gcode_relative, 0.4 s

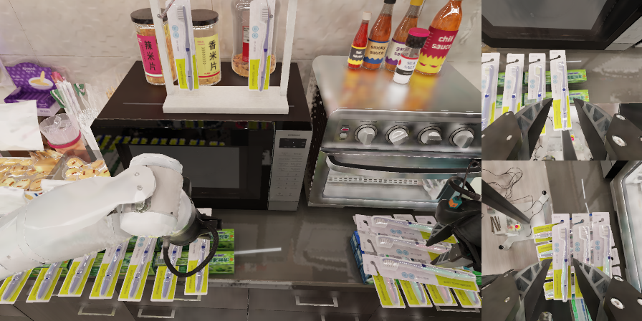R 425 -413 150, 8 24 -97, 99 -16 4, 34. L 438 82 141, 37 -6 -93, 1 -100 7, 35. Camera 82 -42 696, 74 5 -68, 6 -100 0

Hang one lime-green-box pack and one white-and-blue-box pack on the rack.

T1 G91 G1 X1.4 Y-20.4 Z-5.7 A1.2 B1.7 C2.1 S33.7
T2 G91 G1 X-0.2 Y-1.3 Z-9.2 A2.7 B-3.2 C4.0 S33.7
